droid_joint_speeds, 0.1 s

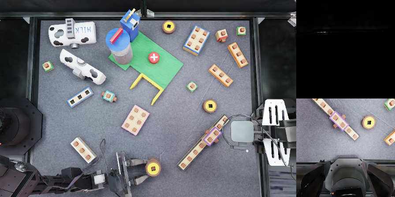R joints 6 -41 37 -1 89 6, -12 -305 213, 0 4 -100, 100 0 0, 53. L joints -35 37 32 -49 -68 17, -140 -18 38, 20 -97 -13, 98 20 1, 31. Camera 2 -9 844, 12 0 -99, 0 -100 0

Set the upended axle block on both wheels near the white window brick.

[0.02, -0.03, 0.02, 0.00, -0.01, 0.00, 0.00, 0.02, -0.07, 0.01, 0.00, 0.03, 0.04, 1.00]
